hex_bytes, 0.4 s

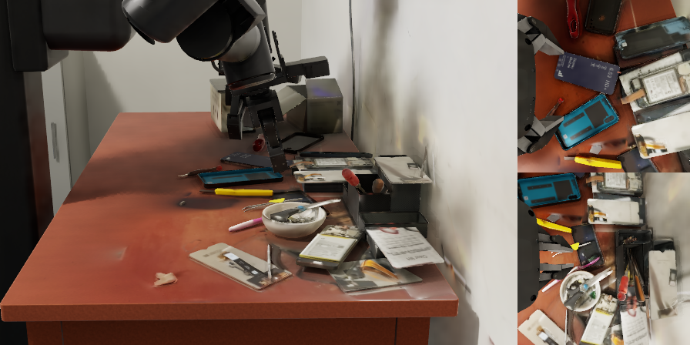R 35 360 1233, 26 97 1, 5 0 -100, 23. L -35 392 1525, -1 100 0, -26 0 -97, 103. Camera 460, 0 30 96, 100 0 0

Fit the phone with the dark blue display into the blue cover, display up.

800800800800800800CB37C16EE8A77FE80E9F1000
